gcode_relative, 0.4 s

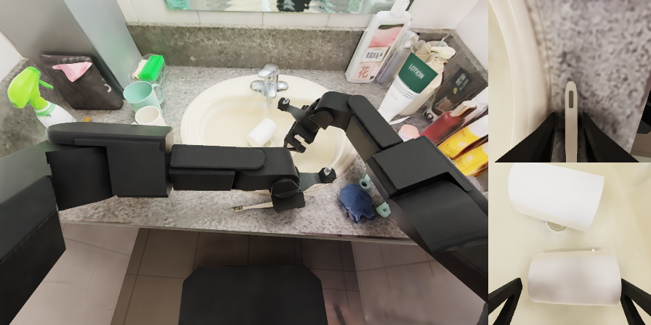R 630 -128 -25, 20 32 -93, 87 -49 2, 99. L 405 -82 14, 0 -27 -96, -99 -12 4, 28. Base. Camera 217 27 528, 50 0 -87, -1 -100 -1

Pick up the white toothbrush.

T1 G91 G1 X-1.0 Y1.3 Z-0.8 A0.0 B0.1 C0.2 S93.5
T2 G91 G1 X-1.1 Y-1.4 Z-0.1 A0.0 B0.0 C-0.4 S21.6
